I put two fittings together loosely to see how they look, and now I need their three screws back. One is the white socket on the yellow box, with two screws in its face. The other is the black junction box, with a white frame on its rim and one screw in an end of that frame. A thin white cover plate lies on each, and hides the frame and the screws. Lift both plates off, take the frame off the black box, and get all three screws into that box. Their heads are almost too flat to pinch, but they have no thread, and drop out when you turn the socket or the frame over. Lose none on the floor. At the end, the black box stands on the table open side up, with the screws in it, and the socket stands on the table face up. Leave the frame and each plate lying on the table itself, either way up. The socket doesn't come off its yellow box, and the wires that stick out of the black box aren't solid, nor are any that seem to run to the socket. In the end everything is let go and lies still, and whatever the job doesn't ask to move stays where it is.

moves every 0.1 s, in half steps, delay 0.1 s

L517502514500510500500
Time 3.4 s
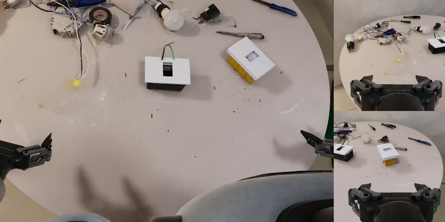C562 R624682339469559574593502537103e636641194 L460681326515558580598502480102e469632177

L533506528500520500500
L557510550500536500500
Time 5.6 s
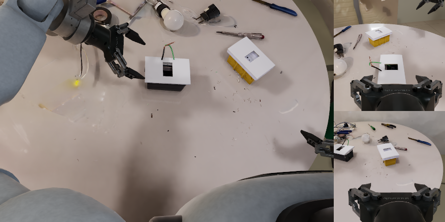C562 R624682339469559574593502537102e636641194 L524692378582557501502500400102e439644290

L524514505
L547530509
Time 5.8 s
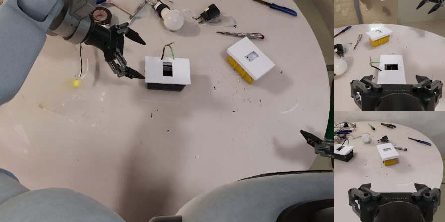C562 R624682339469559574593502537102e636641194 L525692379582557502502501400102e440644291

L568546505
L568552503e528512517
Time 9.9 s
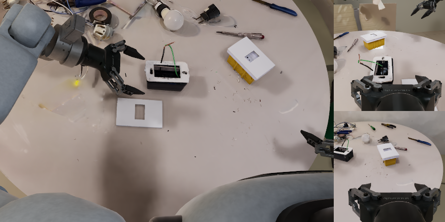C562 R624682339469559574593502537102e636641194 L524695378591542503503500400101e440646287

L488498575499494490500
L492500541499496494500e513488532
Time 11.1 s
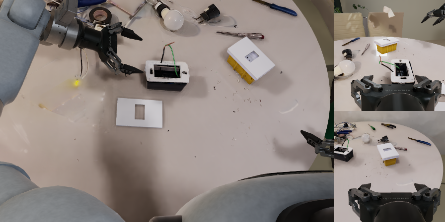C562 R624682339469559574593502537102e636641194 L524695386592539506506500400082e443645294

L542514498500502500460
L553520498498502500463
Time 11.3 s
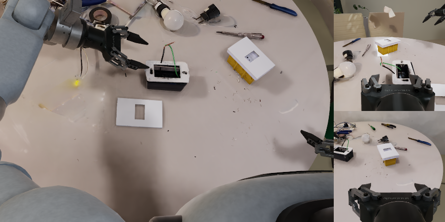C562 R624682339469559574593502537102e636641194 L527696386592539506506501400060e445646295

L555526498498502500475e516502516
L550530499498502500486e516502516
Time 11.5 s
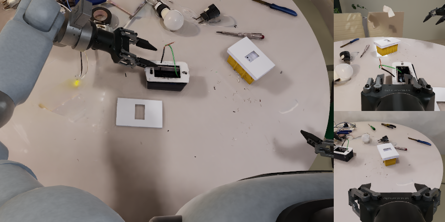C562 R624682339469559574593502537102e636641194 L535699386592538505505500400038e447647297

L538526500
L532518501
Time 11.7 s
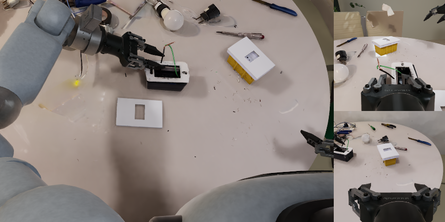C562 R624682339469559574593502537102e636641194 L538701386592538504504500400036e448647297

L522514500
L518514498
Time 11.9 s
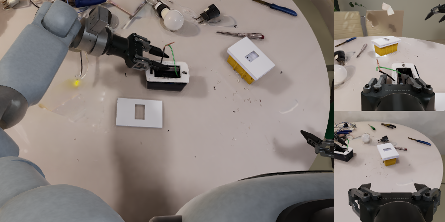C562 R624682339469559574593502537102e636641194 L540702386592538504505500400035e450648298

L508510499
L502506498
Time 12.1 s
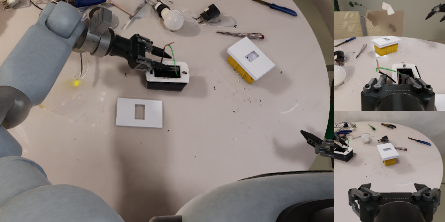C562 R624682339469559574593502537102e636641194 L541702386592538504505500400035e451648298

L500504498
L500504496
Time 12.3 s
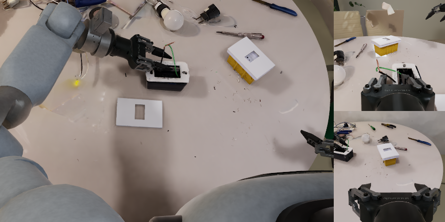C562 R624682339469559574593502537102e636641194 L541703386592538504505500400035e451648298

L500504496
L500502498
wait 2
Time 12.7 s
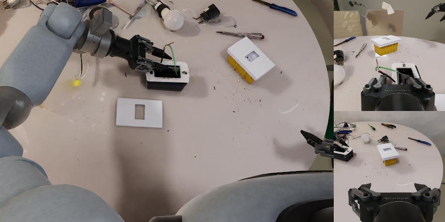C562 R624682339469559574593502537102e636641194 L541703386592538504505500400035e451648298

L500500500500500500464
L500500500500500500464
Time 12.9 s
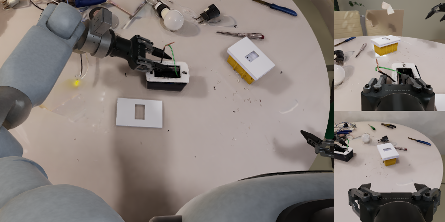C562 R624682339469559574593502537102e636641194 L541703386592539504505500400024e451648298

L500500500500500500477
L500500500500500500484
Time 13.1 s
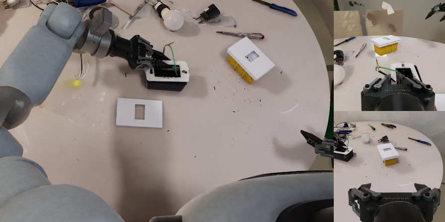C562 R624682339469559574593502537102e636641194 L541703386592539504505500400017e451648298

L500500500500500500484
L500500500500500500484
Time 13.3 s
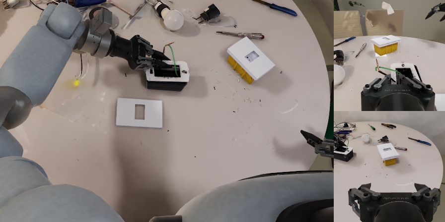C562 R624682339469559574593502537102e636641194 L541702386592539504505499400017e450648298

L500472500
L500444498
L495442493491476493490
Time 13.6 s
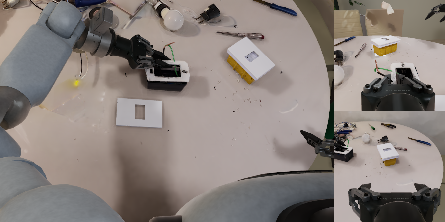C562 R624682339469559574593502537102e636641194 L541699385592539504505498400017e448648296

L489454487479452486490
L486484460474448481490
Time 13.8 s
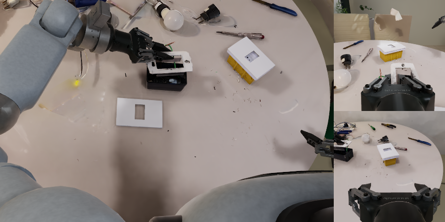C562 R624682339469559574593502537102e636641194 L538695386591536519524490403017e442649287

L494484461476448475490
L494486465479448474490
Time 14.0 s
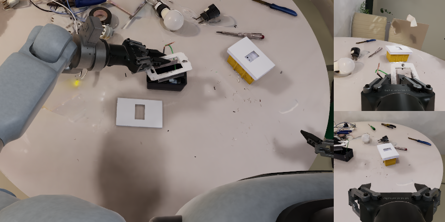C562 R624682339469559574593502537102e636641194 L537694383589530535542478412017e438652273

L490488465481448474490
L489492467481450470490
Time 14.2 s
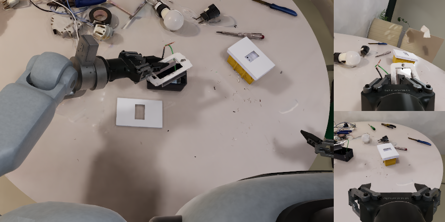C562 R624682339469559574593502537102e636641194 L534694379581524554559464428017e437656257

L489498467483450468490e538536373
L491502473489456473490e548534392
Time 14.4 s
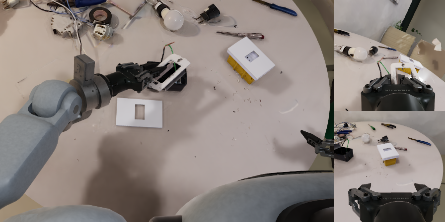C562 R624682339469559574593502537102e636641194 L533695376572519566566453442017e441659245

L492500477491464475490
L493494493495482487490
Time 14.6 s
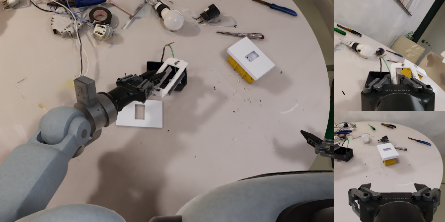C562 R624682339469559574593502537102e636641194 L532695375566516573568447450017e444661239

L498494496
L496492504
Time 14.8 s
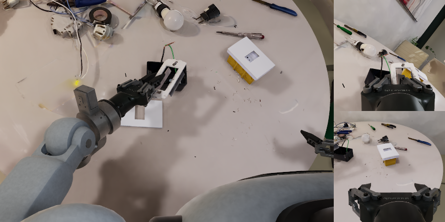C562 R624682339469559574593502537102e636641194 L532695374566516574568446451017e445661237

L498496504
L500496504
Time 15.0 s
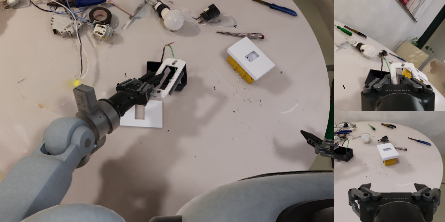C562 R624682339469559574593502537102e636641194 L532695374566516574568446451017e445661237

L500496504
hold
hold
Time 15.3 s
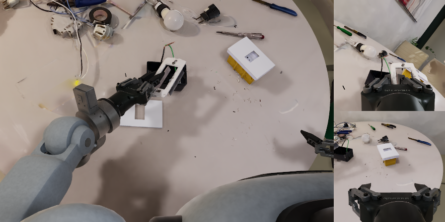C562 R624682339469559574593502537102e636641194 L532695374566516574568446451017e446662237

hold
L515508490474494457490
L532516479449488416490
L539526470438490407490
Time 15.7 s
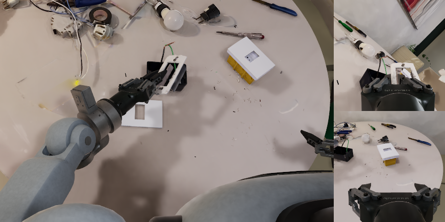C562 R624682339469559574593502537102e636641194 L536695373567508574548419466017e452665234

L537514472438492405490
L531496475435496409490e574524462
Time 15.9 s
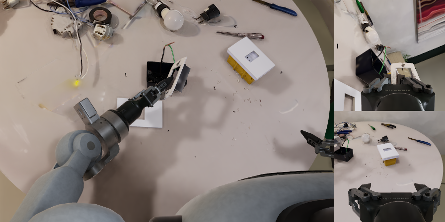C562 R624682339469559574593502537102e636641194 L540695370566501575515402488017e460668230

L529492475431500412490
L518468484431500414490
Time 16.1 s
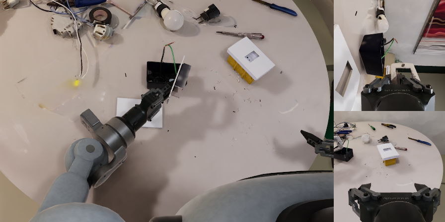C562 R624682339469559574593502537102e636641194 L544694367566499575481403515017e467670226

L516456486431502414490e502494480
L492442501438504419490e474490499
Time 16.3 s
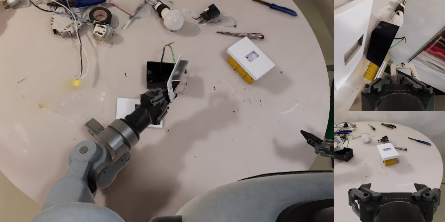C562 R624682339469559574593502537102e636641194 L544688366566496575448426542017e468670224

L479442512438508419490
L483460510465506452490
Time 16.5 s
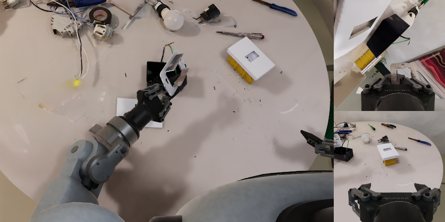C562 R624682339469559574593502537102e636641194 L544685367567496574435447555017e471671224

L488480503492500485490
L496504498
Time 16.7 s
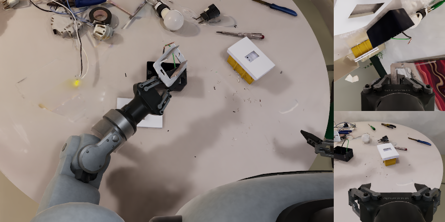C562 R624682339469559574593502537102e636641194 L542682368567494574432453557017e475672223

hold
hold
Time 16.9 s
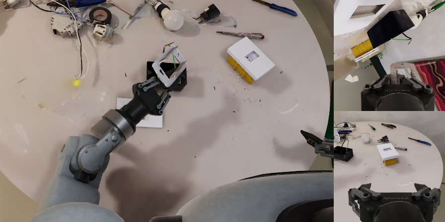C562 R624682339469559574593502537102e636641194 L542682368567494574432453557017e475672223

hold
L504508496514498522490
L509514495527498545490
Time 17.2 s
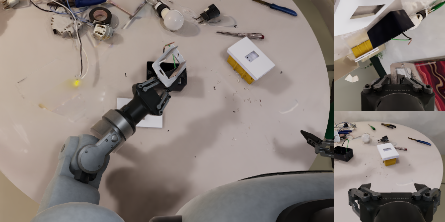C562 R624682339469559574593502537102e636641194 L542683368567496574436446554017e476672222

L513512491538500562490
L517514490546502575490e443486504
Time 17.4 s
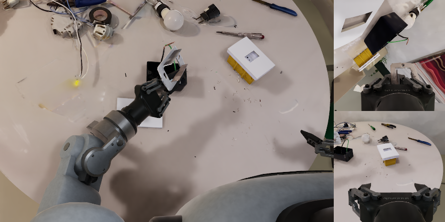C562 R624682339469559574593502537102e636641194 L543686367567502575451425545017e473671222

L519512488550506580490e424480514
L522514486550510582490
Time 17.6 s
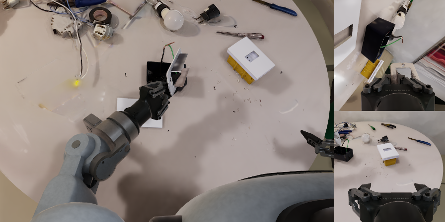C562 R624682339469559574593502537102e636641194 L544689366566509574479407530017e468670223

L523508488550514578490
L523510488550516578490
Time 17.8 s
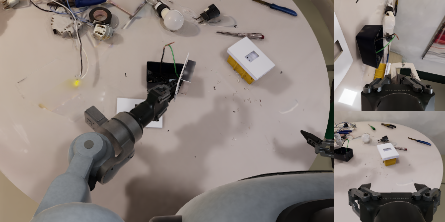C562 R624682339469559574593502537102e636641194 L546691365566516574510401512017e462668225

L521512490550518578490
L524512486548522578490
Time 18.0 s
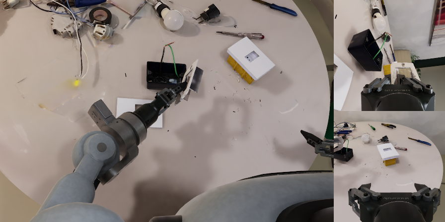C562 R624682339469559574593502537102e636641194 L548693364565522573539408493017e457666227

L521512488548526578490
L523512488546530577490
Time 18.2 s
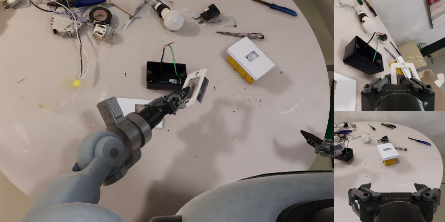C562 R624682339469559574593502537102e636641194 L549696363563530571568434468017e450664233

L523524488546532575490
L524532486546536575490e468486555
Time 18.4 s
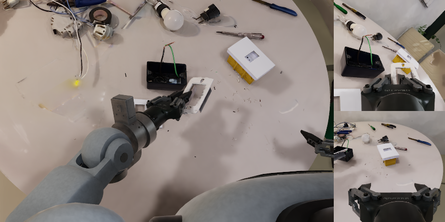C562 R624682339469559574593502537102e636641194 L551697362563534570576455454017e446662238

L519550488536530562490e481492546
L515554492527524545490
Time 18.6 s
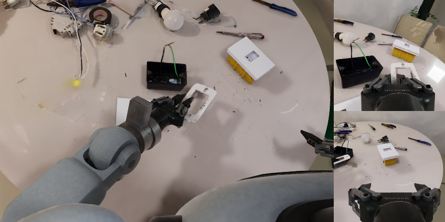C562 R624682339469559574593502537102e636641194 L553703361561540568577487438017e444661244

L507552495513514526490
L500542498501504506490
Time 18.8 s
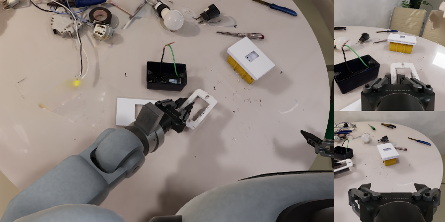C562 R624682339469559574593502537102e636641194 L554707360561542567576494435017e443661245

L500522500
L500510498
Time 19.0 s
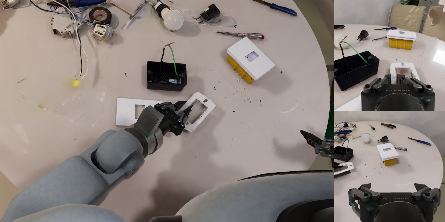C562 R624682339469559574593502537102e636641194 L553710361561543567576494435017e443661246

hold
hold
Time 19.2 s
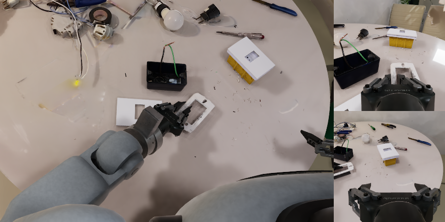C562 R624682339469559574593502537102e636641195 L553710361561542567576494435017e443661246

R490504523500496500500 L502500500500500500540
R481508546500490500500 L502500500500500500540
R469510579502484498500 L498476498500500500540
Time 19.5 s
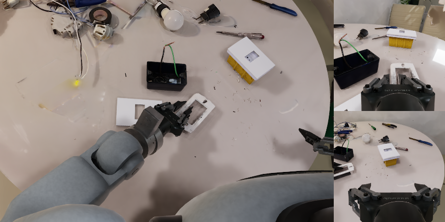C562 R622683343466559573592503540102e640644200 L554710361561542567576494435041e443661246

R461516600502480498500e600536615 L494450495500500502540
R456516610504478498500e605526632 L467440468500502504540
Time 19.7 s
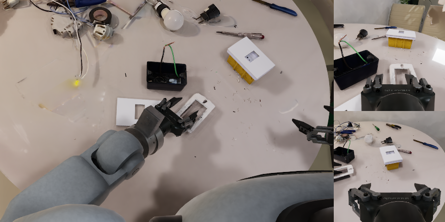C562 R618684353462559571589502546102e649648210 L553706360561543567576494435066e441659245

R458520608502478498500 L444444438497502508535
R458520608502478500500 L430456422495502510520
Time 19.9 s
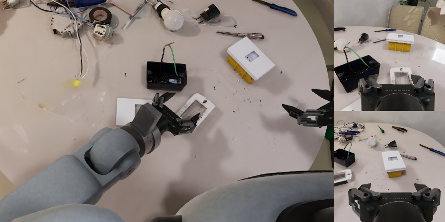C562 R613686364456558569585501553102e658651224 L546702354559546566576496435093e435654242

R458518610502478498500 L436450421497504508508
R468516591500482498500e549494622 L432454422497504510500
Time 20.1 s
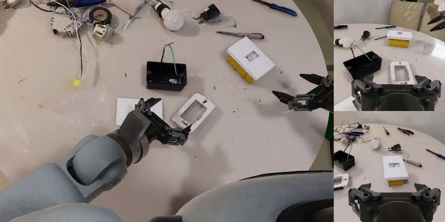C562 R607688377450558565579500561102e664653241 L537696344558550564575498434100e425640236

R476510572500486498500e540484597 L434454421495504510500
R492510537500494498500 L447462434497502508500e444382478
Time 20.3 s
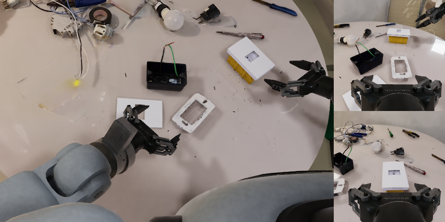C562 R606689383448558563577500564102e667652249 L530692336557553563574499433100e418628233

R499504512 L461470448499502506500e458394494
Re512488503 L481484472
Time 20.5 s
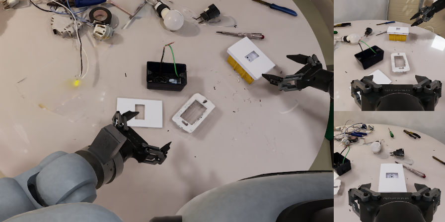C562 R605689384447558563577500564102e668651250 L527690332557554562574500433100e414619233

Re512488503 L497494492
R502504498
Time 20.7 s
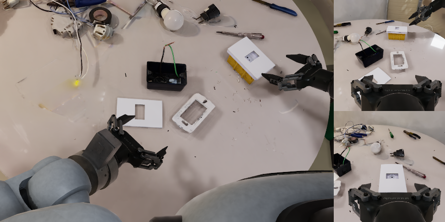C562 R606689384447557563577500564102e669651250 L526689331557554562574500432100e414617233

hold
hold
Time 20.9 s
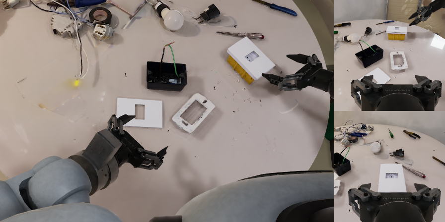C562 R606689384448558563576500564102e669651250 L526689331557554562574500432100e414617233

hold
R484516518
R470530537
